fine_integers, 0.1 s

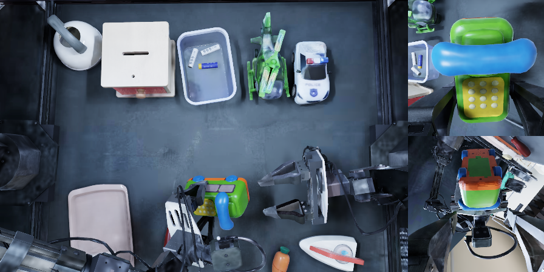R -65 -111 150, -17 98 -12, -82 -21 -53, 64. L -74 5 120, 56 -41 -72, -83 -19 -53, 60. Camera -11 -10 749, 11 4 -99, 1 -100 -4
-6546,-11104,14964,-16197,7166,8781,6440,-7410,530,12018,-20674,19415,-11256,5999

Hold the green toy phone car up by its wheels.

-6638,-9209,14387,-16404,7190,8925,6440,-7412,528,12020,-20667,19415,-11255,1894
